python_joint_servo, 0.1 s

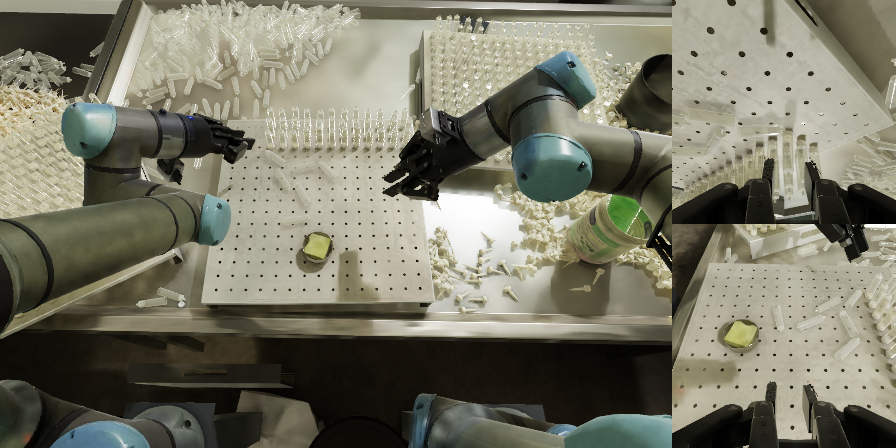R joints 78 -92 119 -107 -54 74, 446 -102 180, -1 61 -79, 100 2 0, 24. L joints 76 -74 128 -186 -112 23, 577 196 138, 51 -50 -70, 70 72 0, 28. Camera 86 6 767, 43 -1 -90, 1 -100 1
right.servo_j([1.353, -1.601, 2.076, -1.865, -0.935, 1.291])
right.gripper.move(0.024)
left.servo_j([1.325, -1.295, 2.228, -3.240, -1.954, 0.394])
left.gripper.move(0.028)

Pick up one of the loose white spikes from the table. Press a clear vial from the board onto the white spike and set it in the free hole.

finish()
